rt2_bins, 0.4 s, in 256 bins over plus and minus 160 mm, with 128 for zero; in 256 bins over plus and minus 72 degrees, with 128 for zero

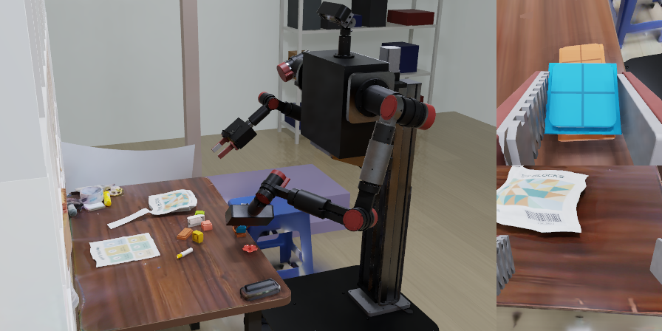R 316 -400 170, 79 1 -61, 3 -100 2, 70. L 361 2 38, -1 -74 -67, -99 12 -11, 31. Camera 946 1676 904, -32 -88 -34, -94 34 0

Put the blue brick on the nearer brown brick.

0 128 128 128 128 128 128 0 129 127 127 134 127 129 183
